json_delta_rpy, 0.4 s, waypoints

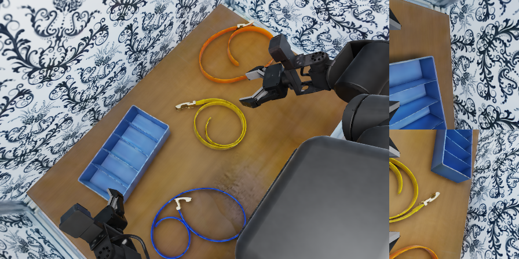R 268 -280 221, 64 42 -65, 41 -90 -18, 89. L 368 233 186, 76 -3 -65, -6 -100 -2, 87. Camera 176 51 840, 19 -22 -96, -76 -65 0

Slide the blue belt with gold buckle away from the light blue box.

{"right": {"position": {"x": 19.6, "y": 86.6, "z": -17.5}, "rotation": {"roll": 14.7, "pitch": 12.8, "yaw": 16.3}, "grip": 0.57}, "left": {"position": {"x": 25.2, "y": 2.9, "z": -37.7}, "rotation": {"roll": -0.6, "pitch": 4.9, "yaw": 6.5}, "grip": 0.57}}
